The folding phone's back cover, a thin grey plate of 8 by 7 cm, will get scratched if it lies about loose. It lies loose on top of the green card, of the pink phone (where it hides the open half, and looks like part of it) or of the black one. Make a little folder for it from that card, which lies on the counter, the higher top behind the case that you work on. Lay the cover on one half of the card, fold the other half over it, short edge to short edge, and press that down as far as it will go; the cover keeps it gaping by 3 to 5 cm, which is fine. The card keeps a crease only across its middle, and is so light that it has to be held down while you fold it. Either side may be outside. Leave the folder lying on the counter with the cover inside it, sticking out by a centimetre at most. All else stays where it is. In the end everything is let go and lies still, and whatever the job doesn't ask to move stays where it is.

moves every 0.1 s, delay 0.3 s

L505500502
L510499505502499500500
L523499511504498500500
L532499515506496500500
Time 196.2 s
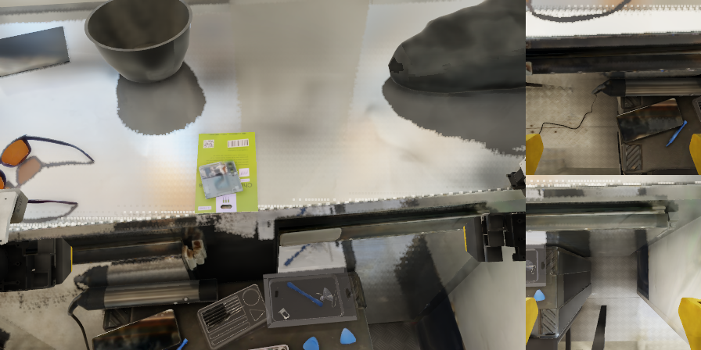C554 R591638322498587550600500505094 L413642314499589546600498507094

L524498509505495500500
L522495507506492500500
L525493510508491500500
L534493513509492500500
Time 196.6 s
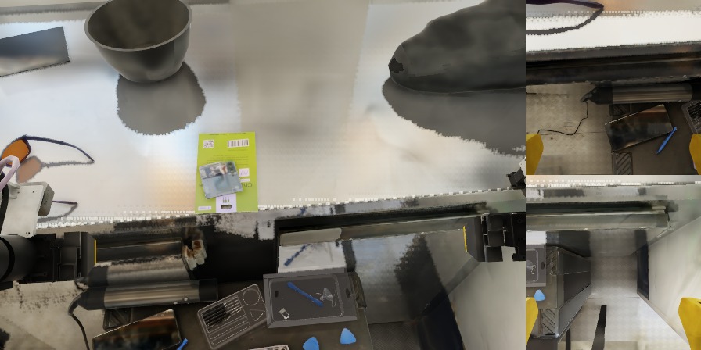C554 R591638322498587550600500505094 L422643318501588548600497504094

L522494508506492500500
L521495509506491500500
L524495514508491500500
L533496518508491500500
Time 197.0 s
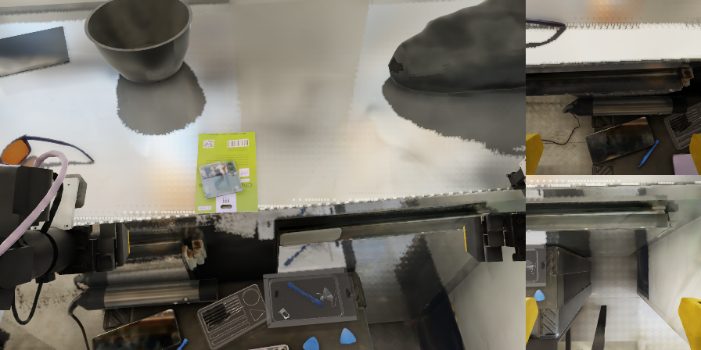C554 R591638322498587550600500505094 L433643322500585553600497506094

L522500514505491500500
L522499515506491501500
L525494518509491500500
L533492520509492500500
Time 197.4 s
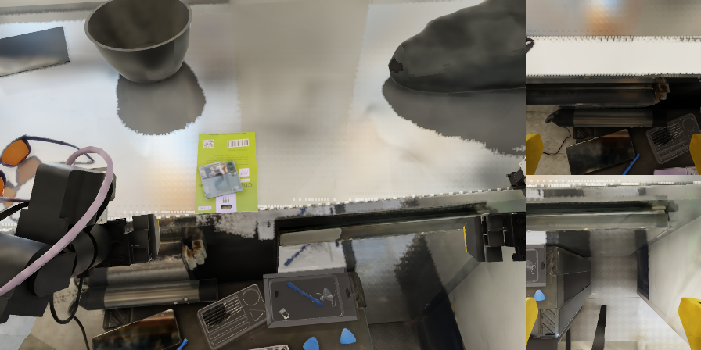C554 R591638322498587550600500505094 L443641325499581558600496508094

L523492516508492500500
L524488518510491500500
L527485519511491499500
L534485522512492499500
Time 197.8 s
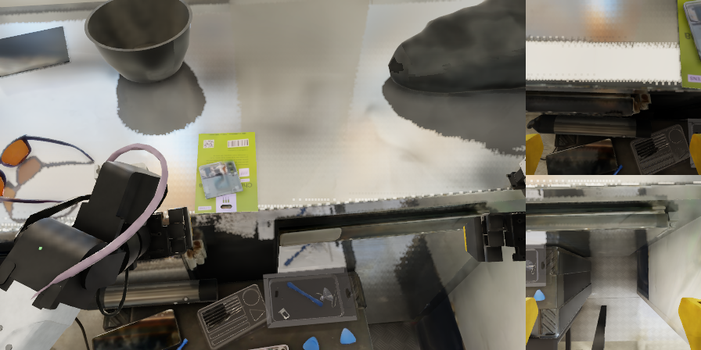C554 R591638322498587550600500505094 L455644330495579561599497512094

L524488518510493499500
L521491522509493499500
L520491527509493499500
L523494529509494499500
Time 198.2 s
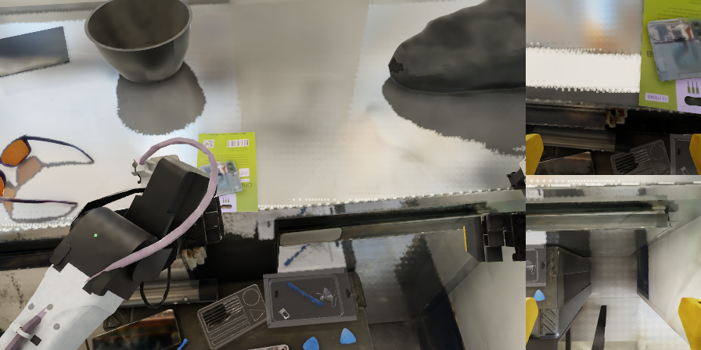C554 R591638322498587550600500505094 L465643334493575565599496516094

L517496521506496500500
L511495519505497500500
L507492520506497499500
L506493520505497499500
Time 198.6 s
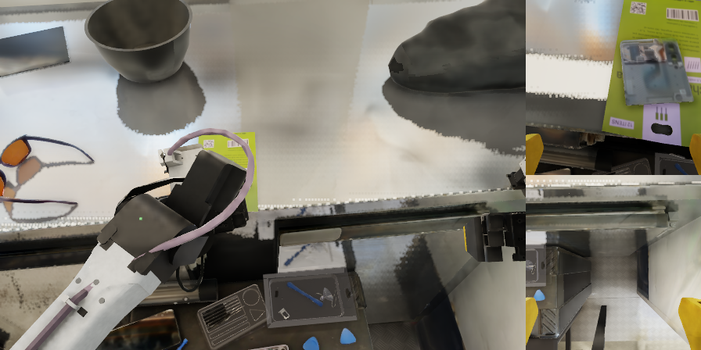C554 R591638322498587550600500505094 L474645342490572569598495520094

L504496518504498500500
L504496516504498500500
L503494513504498499500
L502493512504498499500
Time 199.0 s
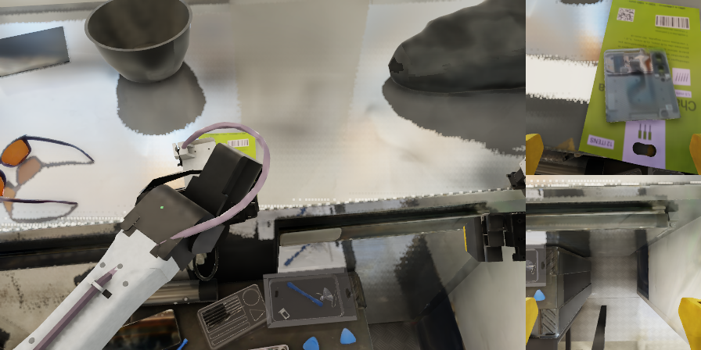C554 R591638322498587550600500505094 L477647347489571570598495520094

L502493513504498499500
L502493513504499500500
L501494514504499500500
L499493511503498500500
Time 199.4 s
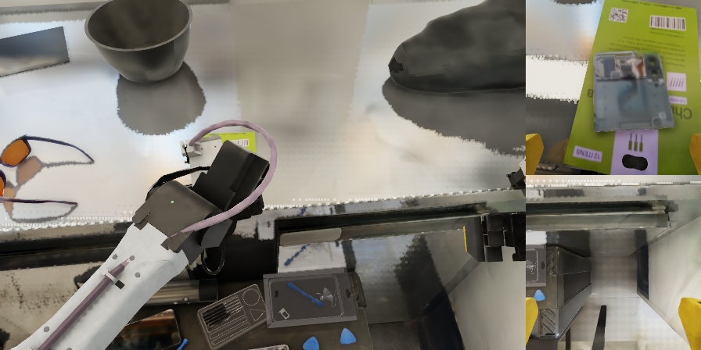C554 R591638322498587550600500505094 L479648349489571570598495520094

L498492509503498500500
L497491507503499500500
L496492506503499500500
L496492505503499500500
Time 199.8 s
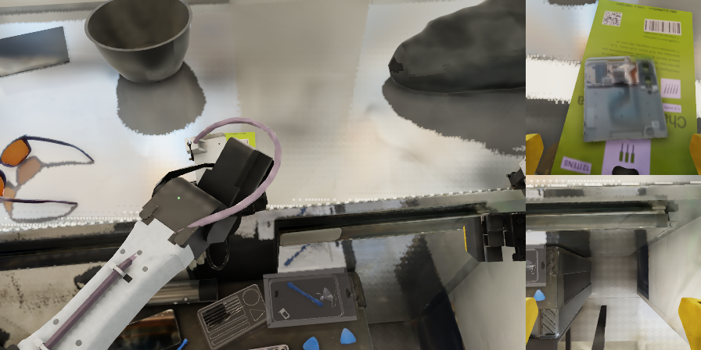C554 R591638322498587550600500505094 L480649351489570570598494520094

L497492505503499500500
L498493504
L498494503
L498496502
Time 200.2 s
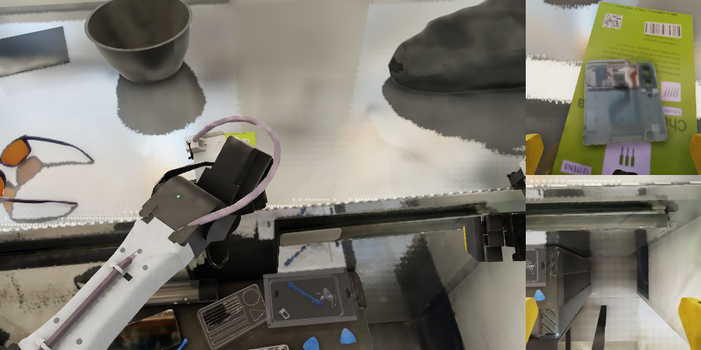C554 R591638322498587550600500505094 L480649352489570571598494521094

L499498501
L500498501
hold
hold
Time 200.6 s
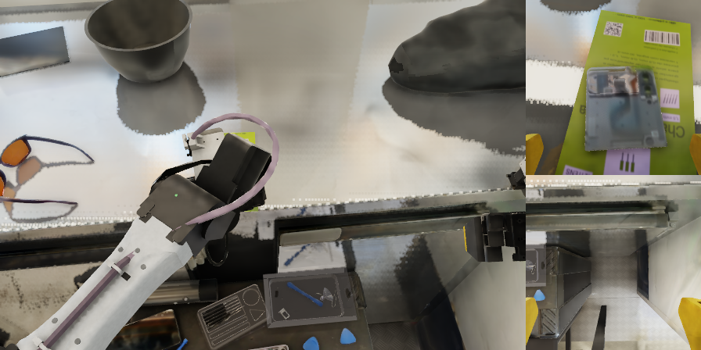C554 R591638322498587550600500505094 L480647353489569572598493521094

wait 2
L500502505499499501500
L499504510498498501500
L497509516496497502489
L496514518494497503489
L497512513495498503495
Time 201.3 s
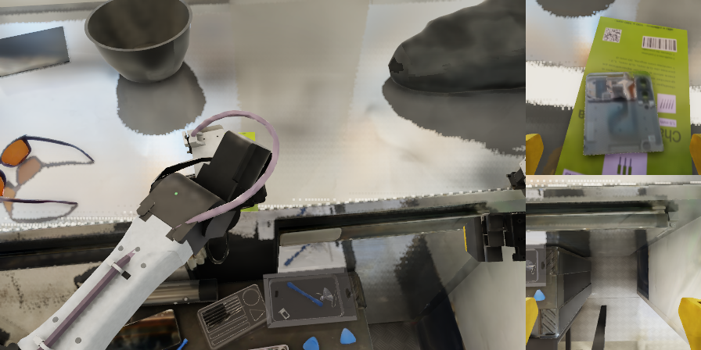C554 R591638322498587550600500505094 L480646354489568573597493521094

L498511510496498502500
L499509508496499502500
L499508507497499502500
L499512504496499502500
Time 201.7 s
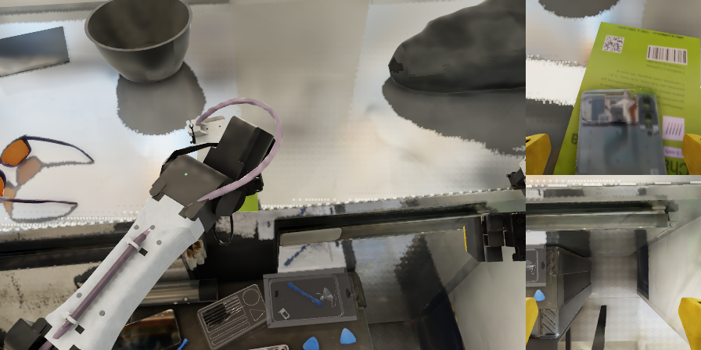C554 R591638322498587550600500505094 L479649360485570570597496525084

L499513501496499502500
L499513501496499502500
L499513501497500502500
L499513501497500502500
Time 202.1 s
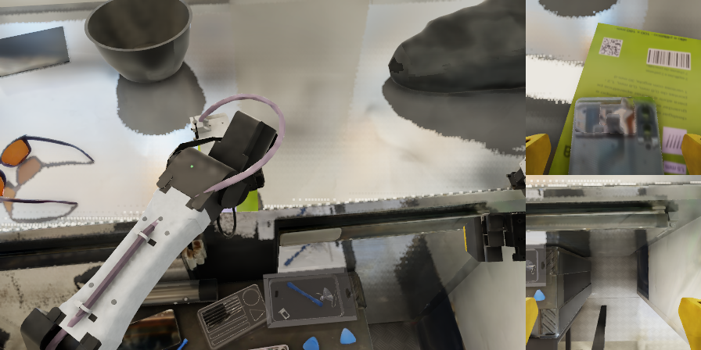C554 R591638322498587550600500505094 L480651362483571568597498526084

L499513500496499502500
L499514500496499502500
L499512500497499501500
L498507498
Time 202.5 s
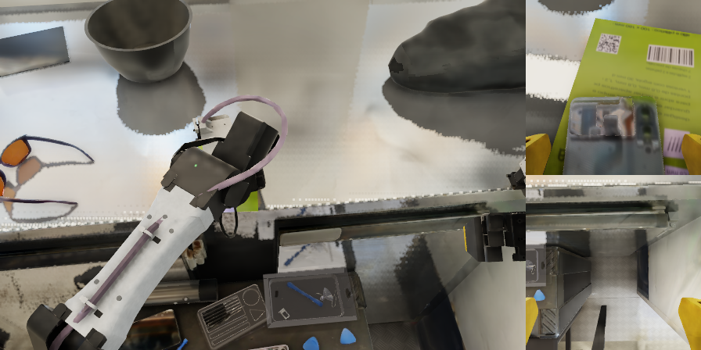C554 R591638322498587550600500505094 L480652363483572567597499526084

L498505498
L498506498
L498505498
L498505498
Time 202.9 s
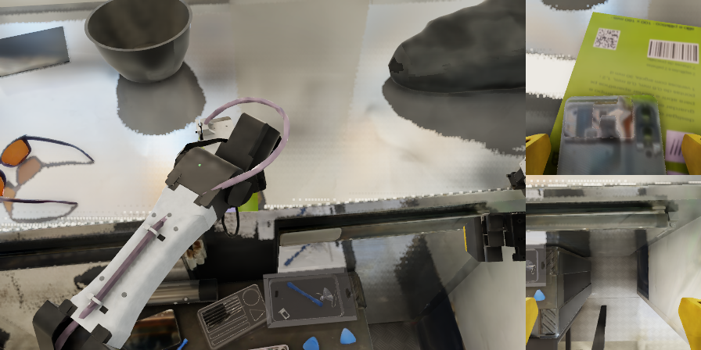C554 R591638322498587550600500505094 L480654363482573566597501526084

L498505498
L499505498
L499505498
L499503498
